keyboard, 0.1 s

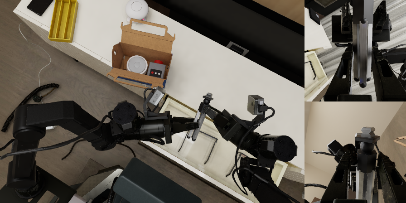R 131 553 84, -79 -23 56, 4 90 43, 37. L 114 575 45, 99 -12 7, -8 -89 -44, 24. Camera 869, 0 98 18, 100 0 0

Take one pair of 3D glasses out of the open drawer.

R> d7 f2 s6 l2 L> x14
